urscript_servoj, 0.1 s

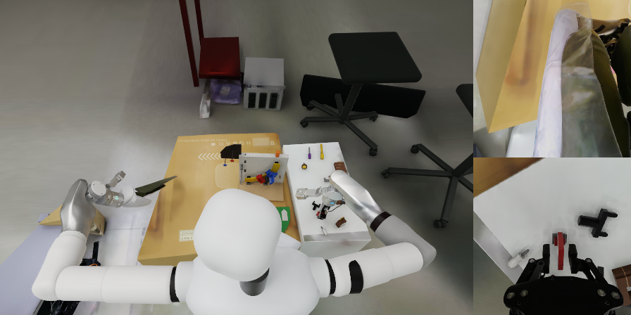R joints 39 68 -59 -100 -30 -36 73, 347 -348 37, -1 0 -100, 92 -39 -1, 24. L joints -38 85 55 -82 -31 0 -66, 384 417 113, 19 -48 -86, 19 -84 51, 70. Camera -160 33 1250, 56 -1 -83, -4 -100 -1
servoj([0.6876, 1.1810, -1.0238, -1.7414, -0.5235, -0.6282, 1.2813]) # right
rq_move(170) # right
servoj([-0.6557, 1.4779, 0.9519, -1.4320, -0.5474, 0.0067, -1.1524]) # left
rq_move(0) # left

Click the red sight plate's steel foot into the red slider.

servoj([0.7134, 1.1812, -1.0692, -1.7304, -0.5383, -0.6205, 1.2560]) # right
rq_move(167) # right
